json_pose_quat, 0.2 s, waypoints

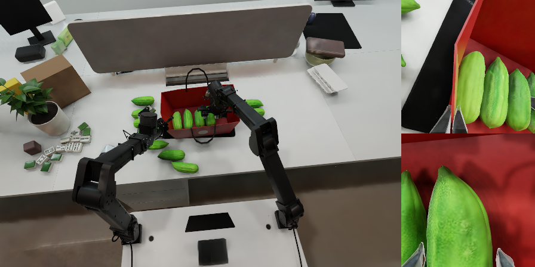R 509 -59 39, 22 25 -94, 2 -97 -25, 58. L 443 165 109, 72 -24 -65, 20 -83 53, 3. Camera -99 29 918, 50 -3 -86, -9 -100 -2
{"right": {"position": [0.509, -0.059, 0.039], "rotation": [0.128, -0.985, 0.003, -0.112], "gripper": 0.058}, "left": {"position": [0.443, 0.165, 0.109], "rotation": [0.216, 0.885, 0.201, 0.361], "gripper": 0.003}}

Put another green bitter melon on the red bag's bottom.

{"right": {"position": [0.506, -0.066, 0.058], "rotation": [0.123, -0.986, -0.011, -0.115], "gripper": 0.066}, "left": {"rotation": [0.216, 0.885, 0.201, 0.360], "gripper": 0.000}}
